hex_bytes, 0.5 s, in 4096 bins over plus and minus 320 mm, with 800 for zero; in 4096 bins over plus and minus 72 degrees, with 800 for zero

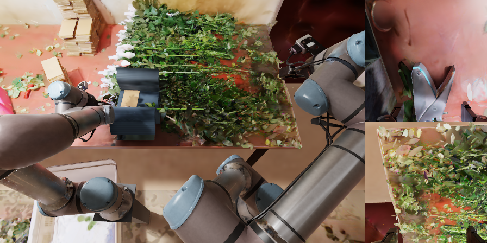R 389 581 489, 3 87 50, -100 1 5, 88. L -410 945 594, 20 92 34, -97 12 22, 75. Camera 1795, 0 88 47, 100 0 0

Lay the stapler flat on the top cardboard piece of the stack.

8008008008008008000007FE800807800800800272
